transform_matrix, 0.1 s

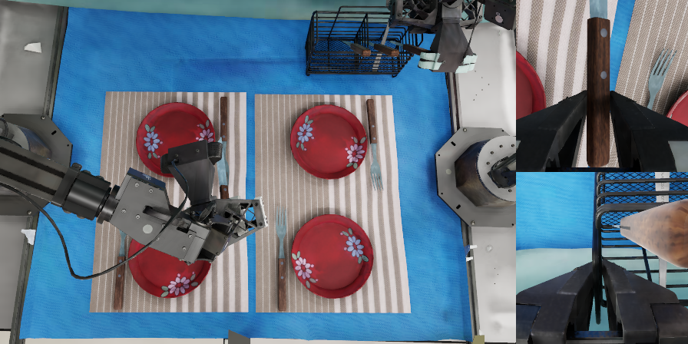R 272 -302 124, 21 0 -98, -1 100 0, 2. L -102 48 131, 23 -15 -96, 22 -96 20, 13. Camera -167 14 799, 21 -3 -98, 2 -100 3
right matrix: -0.977 -0.012 0.212 0.272 -0.012 1.000 0.001 -0.302 -0.212 -0.002 -0.977 0.124; gripper: 0.002
left matrix: 0.949 0.219 0.225 -0.102 0.255 -0.955 -0.148 0.048 0.183 0.198 -0.963 0.131; gripper: 0.013

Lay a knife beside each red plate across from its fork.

right gripper: 0.000
left matrix: 0.935 0.111 0.336 -0.124 0.164 -0.978 -0.133 0.071 0.314 0.179 -0.932 0.108; gripper: 0.000
